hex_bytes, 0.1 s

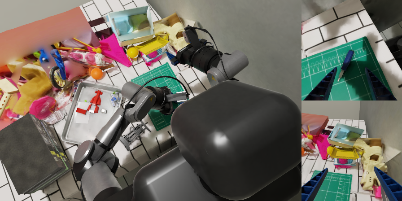R 115 779 456, -47 60 65, 81 0 58, 101. L 108 945 259, 57 81 14, 12 9 -99, 62. Camera 1004, 0 96 27, 100 0 0

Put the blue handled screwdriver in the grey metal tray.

80080080080080080000081A7E582C7F87F881E61D
